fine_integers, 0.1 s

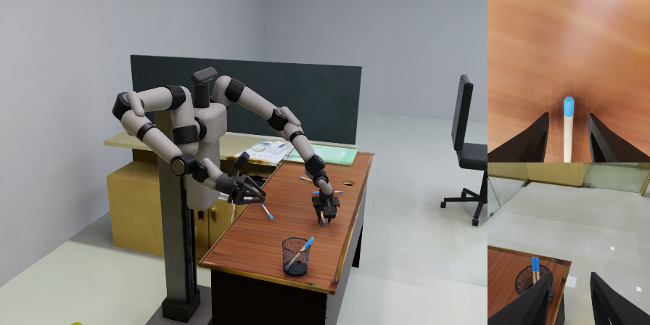R 402 -435 299, 93 19 -32, 20 -98 0, 35. L 527 37 12, -3 9 -100, -95 -31 0, 34. Base. Camera 745 -1626 857, -30 89 -34, 95 32 0
40234,-43538,29879,-24456,-2516,-17558,3494,52673,3658,1250,-24978,18090,1204,3428,0,0,0

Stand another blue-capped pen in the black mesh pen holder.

40233,-43540,29874,-24466,-2529,-17548,3498,52673,3658,1250,-24989,18074,1198,3196,0,0,-5
